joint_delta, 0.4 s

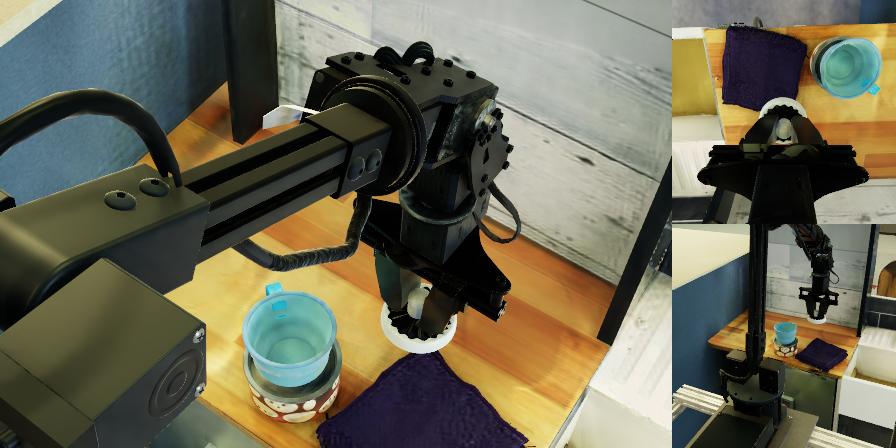R joints -3 8 18 1 63 0, 308 -16 111, -1 0 -100, 8 100 0, 13. Camera 9 -150 595, 52 34 -79, 54 -84 0

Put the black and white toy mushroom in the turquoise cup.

R643423579500498622487
